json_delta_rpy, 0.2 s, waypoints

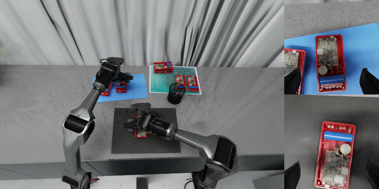R 230 3 70, 39 7 -92, 9 -99 -4, 84. L 496 126 111, 58 -7 -81, -10 -99 2, 80. Camera -95 18 821, 56 -2 -83, -1 -100 2

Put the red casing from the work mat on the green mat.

{"right": {"position": {"x": 5.9, "y": -3.7, "z": 1.1}, "rotation": {"roll": -0.3, "pitch": -0.1, "yaw": -0.4}}, "left": {"position": {"x": 5.1, "y": 0.5, "z": -6.8}, "rotation": {"roll": 0.0, "pitch": -0.1, "yaw": 0.1}, "grip": 0.74}}
